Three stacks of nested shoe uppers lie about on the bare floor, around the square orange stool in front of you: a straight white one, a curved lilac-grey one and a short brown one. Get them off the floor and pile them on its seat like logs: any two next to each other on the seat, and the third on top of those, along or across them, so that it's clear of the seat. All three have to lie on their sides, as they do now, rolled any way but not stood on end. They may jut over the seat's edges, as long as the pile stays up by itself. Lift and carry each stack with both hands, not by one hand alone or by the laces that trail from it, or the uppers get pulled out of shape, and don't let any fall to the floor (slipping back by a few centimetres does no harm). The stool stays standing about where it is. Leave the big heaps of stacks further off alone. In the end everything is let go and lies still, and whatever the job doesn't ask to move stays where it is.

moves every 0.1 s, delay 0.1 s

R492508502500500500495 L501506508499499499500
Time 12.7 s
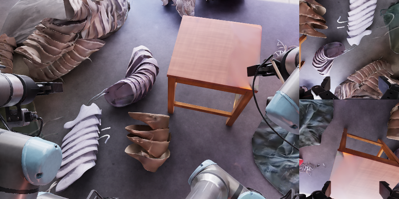C562 R578649347500588548400502497088 L409646339497586550400499495088

R484516504500501501495 L502512515499498499500
R469525509500502501489 L505526529497495497500
R457532514500504502489 L507539541496491496500
R445536520500506504486 L510554552493487493500
R437539524500508505489 L512564560491482491500
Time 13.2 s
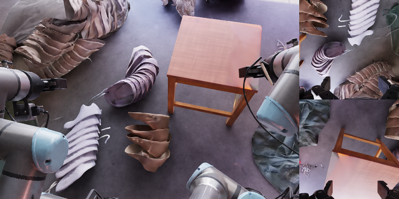C562 R571654349500588548400501499081 L411651345497587549400501491088

R432540527500511507486 L514572565488478488500
R429541529500513509490 L515576567487475486500
R427542529500517511486 L516579568485472485500
R427543529500519513489 L516579568484470484500
R427544529500523515486 L517580568483468483500
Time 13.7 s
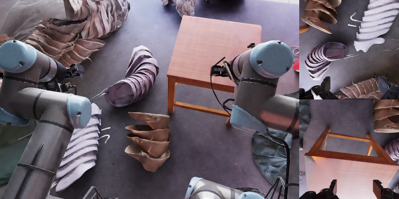C562 R552666358499588548401493511067 L415672364498593537406510468088

R427546529500526517489 L517580568482467482500
R428547528500529519486 L518579567482466482500
R429548528501532521489 L518578566482466482500
R432548526501534522486 L517574563483468483500
R435548525500535523489 L517571561484469484500
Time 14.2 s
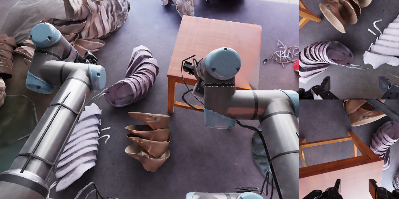C562 R530679368497587549410475537053 L421696384506598519425517436088

R439548523500536523487 L516567557485471485500
R443547522500536524489 L516563554486473486500
R446547521500536524486 L515560551487475487500
R449546520500536524489 L514557549488477488500
R451546520500536524486 L514554547489479488500
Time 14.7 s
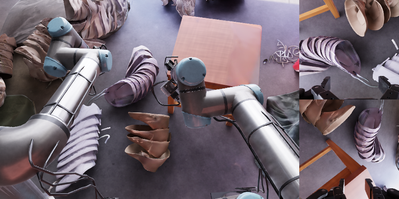C562 R513693376495585552439456566040 L427715401517598506450514415088

R453546519500537524489 L513552546489480489500
R455547519500537524487 L513550544490482490500
R456547519500537524490 L513549543491483491500
R458549520500536523492 L513548541492485492500
R459550521500536523495 L513547541492486493500
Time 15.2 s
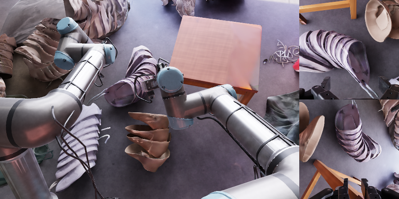C562 R499707382494584555480445581026 L431731415527596500470508405088

R460553521500536524500 L512546541493487493500
R460555522500536524500 L512545540494488494500
R462560524501537524500 L512545540494490494500
R463565526501537524500 L512545539495491495500
R468569529501534522500 L510541536496493496500
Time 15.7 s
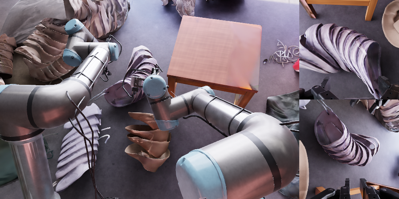C562 R487724389495582557525446580022 L436744427534594497483503402088

R472571530500531520500 L509537532497494497500
R481565529500524516500 L506529524498496498500
R489558527500519512500 L504521518498497498500
R494541520500512508500 L503513511
R497526513500507505500 L501508507
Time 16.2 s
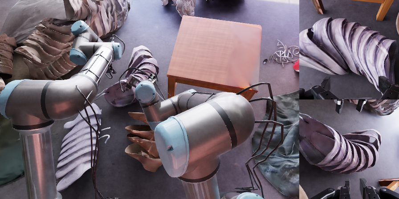C562 R480743398497580559557453567022 L438754435537593496488500401088

R499514508500504503500 L500505503
R500507504 L500503501
R500503502 L500502501
R500502501
hold
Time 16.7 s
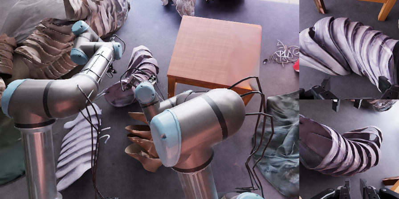C562 R479748400497580559562455564022 L439756437537593496489500401088

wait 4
R502509506 L500510501
R504518511 L501520503
R508534519 L502536504
R511547525 L503549505
R513559528 L503561504
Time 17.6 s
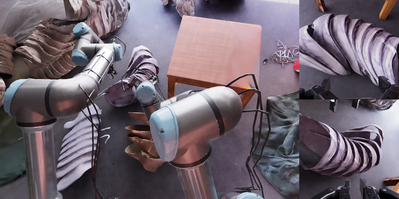C562 R480752403497580560562455564022 L439760437538593495489499401088

R515568529 L503568503
R515572528 L503571502
R516574527 L503573501
R514567525 L504566500
R512560522 L504559500
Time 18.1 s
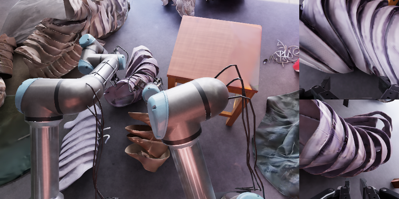C562 R485772411497580560562455564022 L439780438538593495489499401088

R506546520 L508544499
R501534518 L512532499
R496522515 L515519498
R493513513 L517511498
R492507510 L516505498
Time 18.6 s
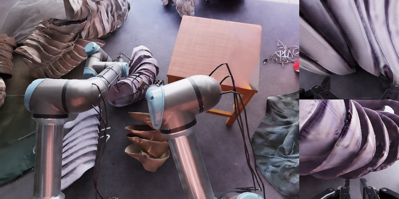C562 R487785417497580560562455564022 L441793438538593496489499401088

R492504508 L515503497
R493502505 L512502497
R495501503 L509501498
R495500502 L509500498
R495500501 L509500498
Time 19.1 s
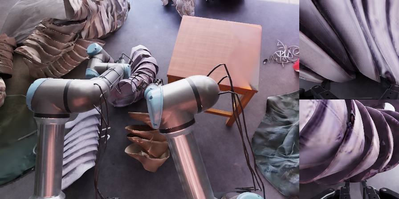C562 R486787419498580559562455564022 L443794438537593496490500400088

R495500501 L509500498
R495500501 L508500498
R495500501 L508500498
R495500501 L508500498
R495499500 L508500498
R495499500 L508500498
R495499501 L507500498
R495499501 L507500498
R496499501 L507500498
R496499501 L507500498
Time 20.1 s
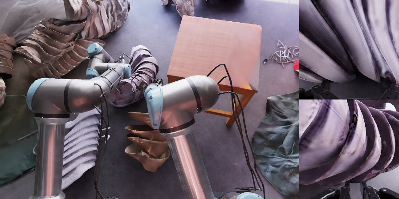C562 R485787419498581559562455564022 L444794438537593496490500400088

R496499501 L507500498
R496499501 L507500498
R496499501 L507500498
R496499501 L507500498
R496499501 L507500498
R496499501 L507500498
R492486496 L502488494
R489474492 L497475490
R483452485 L490454483
R477433480 L485436478
R476418475 L482420474
R476409472 L481410471
R481427477 L487428477
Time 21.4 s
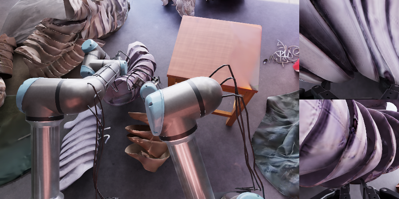C562 R481773415497581559562455564023 L440780433537593495490499401087

R487448484 L492449484
R492470490 L497470490
R495484495 L500484495
R496491497 L501491497
R497494498 L502494498
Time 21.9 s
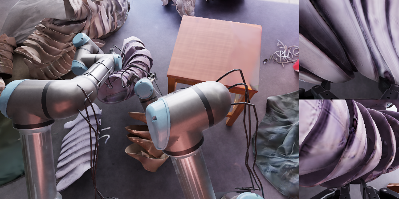C562 R478759411497581559562455564023 L437766428537593495490499401087

R497496499 L502496499
R497497499 L503497499
R497497500 L503497500
R497497500 L503497500
R497497500 L503497500
R497497500 L503497500
R498497500 L503497500
R498497500 L503497500
R498497500 L503497500
R498497500 L503497500
R497497500 L503497500
R495472493 L501472492
R492448486 L499447485
R492425479 L499424478
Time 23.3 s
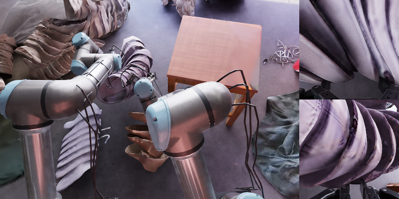C562 R477757410497581559562455564023 L436764428537593495490499401087

R493409475 L500409474
R498401473 L505402473
R503397473 L510398472
R511397473 L518397473
R518397474 L525397473
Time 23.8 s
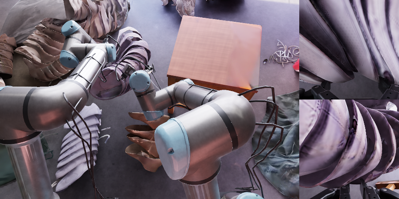C562 R477731403497581559562455564023 L436738421537593496490499401087

R527399475500498501500 L534399474500499500500
R534400477 L541400476
R543404480500497501500 L549404477501498500500
R550408482500496501500 L556407479
R559414484500496501500 L564413480501497500500
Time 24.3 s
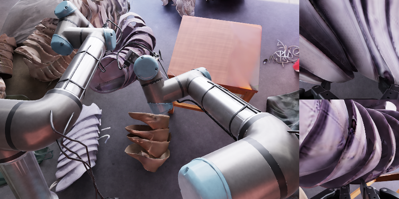C562 R486701397497581559562455565023 L445709414537593496491499400087

R565418486500495501500 L570417482500497500500
R572426489500495500500 L577424483500496499500
R578431491500494500500 L582429484500496499500
R583439493500494500500 L588436486501495499500
R588444495501493501500 L592442487501495499500
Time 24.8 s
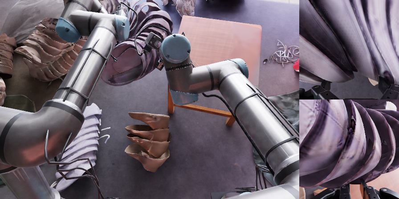C562 R507677393494581558559456567023 L465685408537593497495499400087

R592452497501493501500 L596450489501494500500
R595458498501493501500 L599456490501494500500
R597465499501493500500 L601463491500494500500
R599471500500493500500 L603469492500494500500
R601478501500494500500 L605478493500495499500
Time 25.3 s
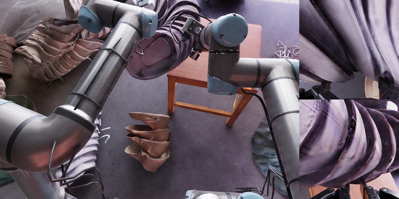C562 R535664392490581558554456571023 L493671405537593500502500400087

R602484502500494500500 L606484493500495499500
R603491503501494501500 L607491494501495499500
R603496503501495501500 L608496495501496500500
R603503503501495501500 L608504496501496500500
R603509503501495501500 L608510497500496500500
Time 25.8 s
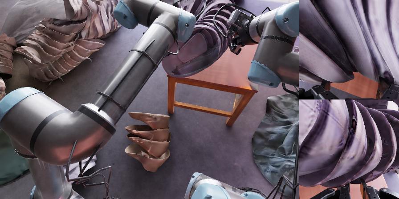C562 R567660392487581557550456574023 L524667403537593502507500400087

R602518503500496500500 L607519497500497500500
R600525502500497500500 L605525497
R595536502 L601536498
R591544501 L597544498
R576551500 L582550498
